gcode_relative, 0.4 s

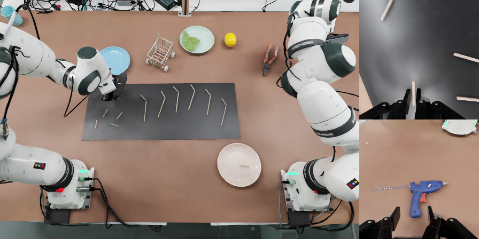R 527 -657 93, -66 -15 -74, -22 98 0, 54. L 406 381 14, -1 -1 -100, -96 27 0, 15. Camera -105 33 1017, 36 0 -93, 1 -100 0

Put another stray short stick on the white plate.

T1 G91 G1 X0.0 Y0.0 Z0.0 A0.0 B0.0 C0.0 S53.9
T2 G91 G1 X-3.6 Y2.7 Z-0.6 A-0.3 B0.0 C-0.4 S0.2
